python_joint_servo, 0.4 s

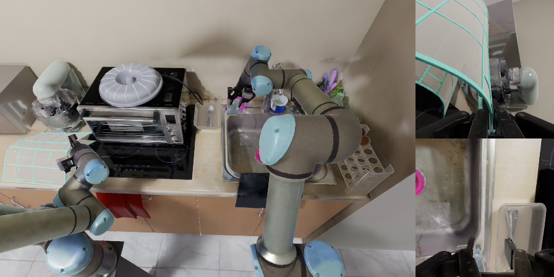R joints 93 -61 76 -114 -76 4, 708 -158 346, 12 25 -96, -2 97 25, 42. L joints 54 -105 160 -164 -19 31, 421 554 365, 65 70 -30, 33 9 94, 6. Camera -126 -48 1101, 62 2 -78, 3 -100 0
right.servo_j([1.615, -1.066, 1.334, -1.982, -1.334, 0.062])
right.gripper.move(0.042)
left.servo_j([0.939, -1.824, 2.786, -2.868, -0.339, 0.542])
left.gripper.move(0.006)

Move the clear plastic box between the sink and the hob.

right.servo_j([1.675, -0.811, 1.110, -1.996, -1.310, 0.126])
right.gripper.move(0.035)
left.servo_j([1.140, -1.430, 2.755, -3.651, -0.423, 1.021])
left.gripper.move(0.000)
